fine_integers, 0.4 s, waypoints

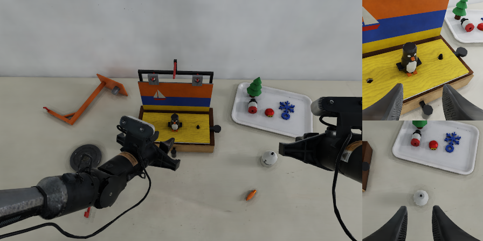R 326 -266 235, 64 0 -77, 1 -100 0, 25. L 385 39 129, 75 -43 -50, -45 -89 7, 41. Camera 91 -20 628, 58 2 -81, 4 -100 0
32648,-26553,23466,-29512,-140,-10752,2489,38490,3918,12943,24329,-5311,13764,4053

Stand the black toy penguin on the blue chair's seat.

32638,-26551,23447,-29503,-154,-10740,2510,43902,3403,12681,24168,-6606,14169,4165
